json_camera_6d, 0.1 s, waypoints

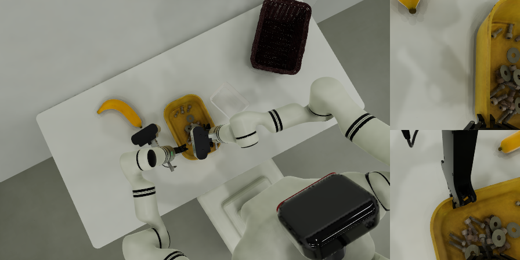R 30 24 949, -32 6 95, -15 -99 1, 5. L -51 81 954, 29 1 96, 85 -47 -25, 9. Camera 1007, 0 -10 -99
{"right": {"position": [0.030, 0.024, 0.949], "rotation": [-0.935, 0.140, -0.325, -0.152, -0.988, 0.011], "gripper": 0.005}, "left": {"position": [-0.051, 0.081, 0.954], "rotation": [-0.446, -0.883, 0.143, 0.848, -0.468, -0.249], "gripper": 0.009}}

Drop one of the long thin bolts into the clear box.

{"right": {"position": [0.047, 0.017, 0.923], "rotation": [-0.937, 0.140, -0.319, -0.150, -0.989, 0.007], "gripper": 0.000}, "left": {"position": [-0.052, 0.082, 0.954], "rotation": [-0.451, -0.881, 0.139, 0.844, -0.472, -0.254], "gripper": 0.004}}
